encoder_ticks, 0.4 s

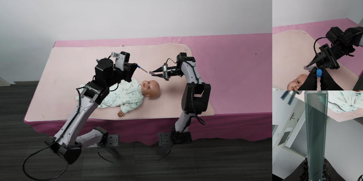R joints -6 101 84 -69 -71 64, 345 -102 234, 12 94 -32, -88 -4 -47, 18. L joints -31 60 72 -25 16 -15, 271 12 400, 65 -73 -22, -66 -69 31, 7. Camera -186 21 941, 51 -2 -86, -4 -100 0
1983,3195,2999,1264,1235,2777,18,1694,2728,2862,1767,2235,1880,7

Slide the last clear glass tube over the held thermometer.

2013,3195,3045,1271,1236,2785,11,1694,2728,2863,1767,2235,1880,0
